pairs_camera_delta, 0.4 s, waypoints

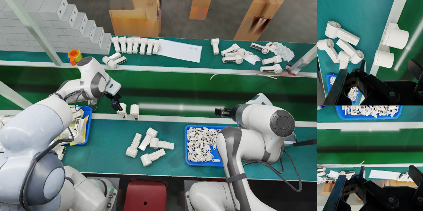R 317 26 788, -2 -6 100, -100 -2 -2, 88. L -217 -7 982, 25 51 82, -22 -80 56, 85. Camera 1114, 2 -45 -89

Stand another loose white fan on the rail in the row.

L: position x=+113 y=+42 z=+15 rotation rx=-13.4 ry=-28.3 rz=-2.9 grip=-1
